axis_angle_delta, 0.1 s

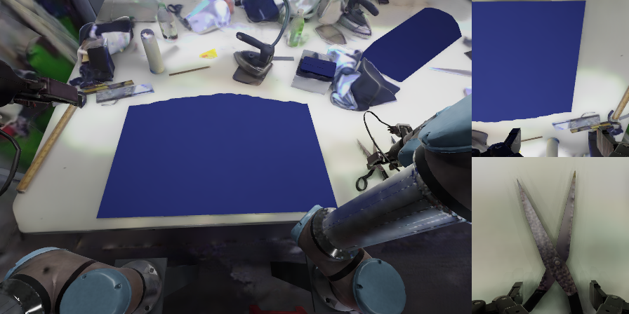R 366 -557 25, 0 0 -100, -8 -100 0, 79. L 369 364 413, 47 0 -88, 1 100 0, 87. Camera 65 12 747, 45 -3 -89, -3 -100 1

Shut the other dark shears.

right position: 0.0 0.0 -0.4; gripper: 7.9
left gripper: 8.7
